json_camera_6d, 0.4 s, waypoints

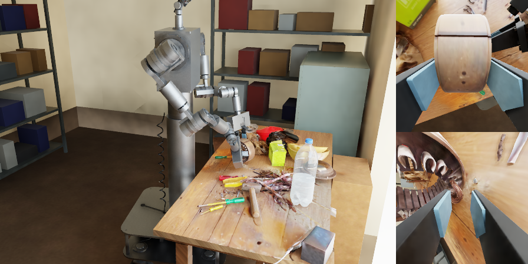R 235 154 2011, 25 43 87, 4 89 -45, 25. L 247 43 2053, 15 97 20, -70 25 -67, 55. Base. Camera 879, 0 -94 -34
{"right": {"position": [0.235, 0.154, 2.011], "rotation": [0.968, -0.151, -0.203, 0.044, 0.892, -0.451], "gripper": 0.025}, "left": {"position": [0.247, 0.043, 2.053], "rotation": [0.702, 0.038, -0.711, -0.696, 0.247, -0.674], "gripper": 0.055}, "base": [0.000, 0.000, 0.000]}

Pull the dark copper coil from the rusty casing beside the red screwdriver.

{"right": {"position": [0.237, 0.158, 2.023], "rotation": [0.967, -0.147, -0.208, 0.039, 0.892, -0.451], "gripper": 0.026}, "left": {"position": [0.248, 0.042, 2.054], "rotation": [0.704, 0.038, -0.709, -0.694, 0.248, -0.676], "gripper": 0.014}, "base": [0.000, 0.000, 0.000]}
